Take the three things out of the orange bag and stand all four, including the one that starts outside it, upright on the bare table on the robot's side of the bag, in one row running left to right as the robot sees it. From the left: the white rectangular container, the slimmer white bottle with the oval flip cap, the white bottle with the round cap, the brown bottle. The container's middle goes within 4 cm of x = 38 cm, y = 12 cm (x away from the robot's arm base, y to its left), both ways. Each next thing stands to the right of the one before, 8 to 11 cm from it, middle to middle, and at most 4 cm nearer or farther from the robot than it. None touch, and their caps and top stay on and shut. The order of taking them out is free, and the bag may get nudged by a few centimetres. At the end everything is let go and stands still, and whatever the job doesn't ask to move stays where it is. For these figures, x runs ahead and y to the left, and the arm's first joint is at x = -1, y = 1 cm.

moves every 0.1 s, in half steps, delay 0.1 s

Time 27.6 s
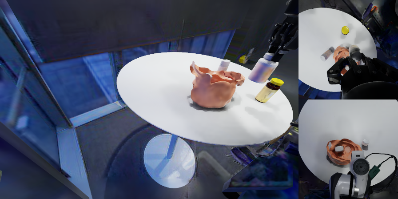C539 R610538350498600498465497406040e647410259

R533610472505544496490
R517608489503532495490
R506594501502520496490
R500582509502512496490
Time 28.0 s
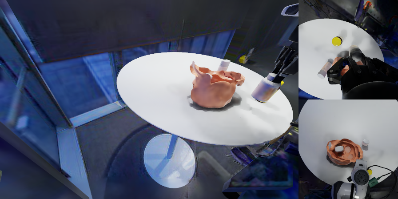C539 R614553345498600500451499413040e646410262

R497562510501508498490
R494546511501508498490
R493532510500506500490
R491524509
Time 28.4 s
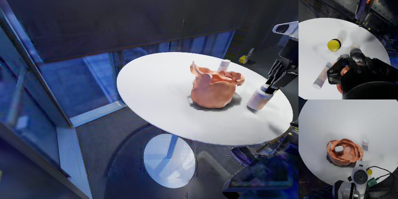C539 R615564345499600500448500414040e641411272

R490514510
R490504510
R490498510
R491498509
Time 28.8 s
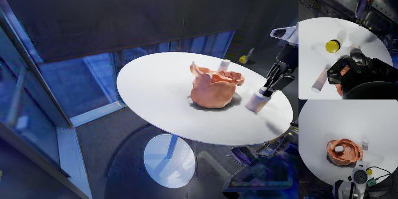C539 R615565345499600500447499415040e640412275

R491498509
R491498509
R491498509
R492500507
R493500505
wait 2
